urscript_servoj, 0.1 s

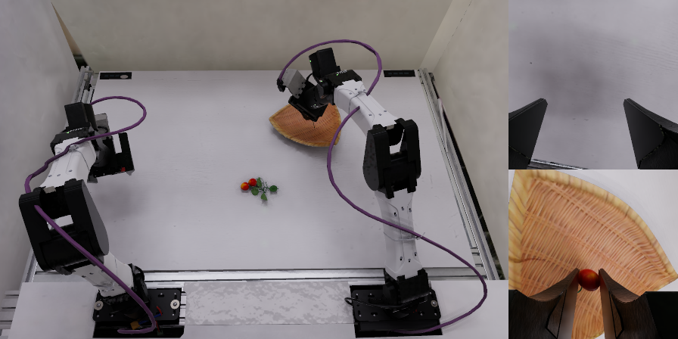R joints 16 136 119 -42 -14 -45, 538 -128 73, 41 37 -83, 86 -46 22, 22. L joints 16 90 62 -37 0 2, 321 407 92, 40 13 -91, 27 -96 -2, 87. Camera -183 24 963, 51 0 -86, 0 -100 -1
servoj([0.2750, 2.3743, 2.0781, -0.7299, -0.2445, -0.7822]) # right
rq_move(191) # right
servoj([0.2858, 1.5776, 1.0856, -0.6460, 0.0043, 0.0325]) # left
rq_move(1) # left

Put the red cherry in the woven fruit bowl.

servoj([0.2627, 2.3698, 2.0766, -0.6933, -0.2316, -0.7630]) # right
rq_move(223) # right
